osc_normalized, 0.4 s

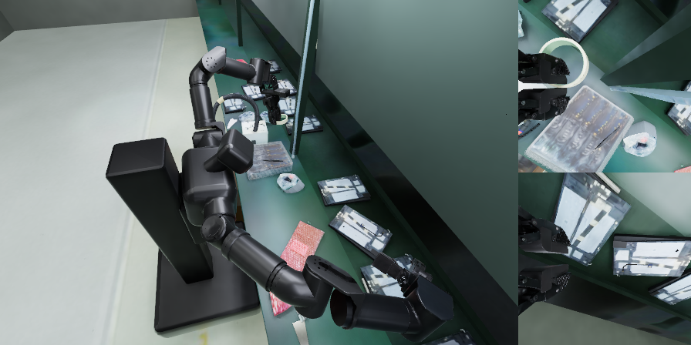R 628 -417 153, 55 39 -74, 60 43 67, 19. L 389 492 200, 20 -20 -96, -79 -61 -3, 7. Camera 34 -578 1019, 15 65 -75, 97 -24 -1

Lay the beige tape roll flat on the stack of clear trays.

[0.000, 0.000, 0.000, 0.000, 0.000, 0.000, 0.51, -0.309, -0.453, -0.346, 0.197, 0.159, -0.159, 1.00]
